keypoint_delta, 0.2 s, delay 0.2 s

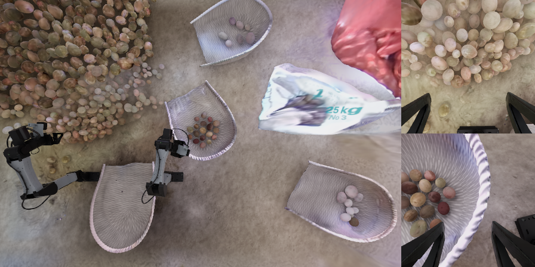R -108 1246 33, 61 78 -13, -23 1 -97, 62. L -893 1121 124, 1 89 46, 100 0 -1, 98. Camera 1433, 0 99 12, 100 0 0

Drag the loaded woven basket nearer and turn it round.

R510514497513492460489490477
